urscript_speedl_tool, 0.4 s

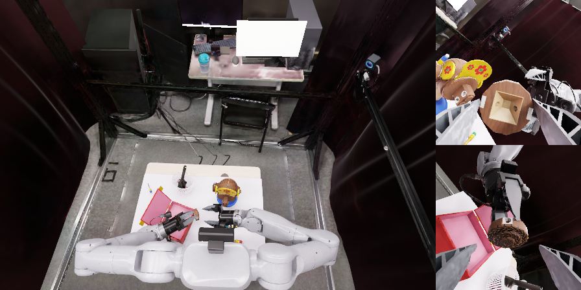R -73 1212 360, -96 23 17, -10 -82 57, 72. L -129 1225 363, 89 -5 44, 26 -75 -60, 60. Camera 1518, -1 84 54, 100 1 0

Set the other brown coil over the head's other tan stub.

speedl(in_tool([0.001, 0.000, 0.029, 0.00, 0.00, 0.00]), a=5) # right
rq_move(22) # right
speedl(in_tool([-0.001, 0.001, 0.000, 0.00, 0.00, 0.00]), a=5) # left
rq_move(194) # left
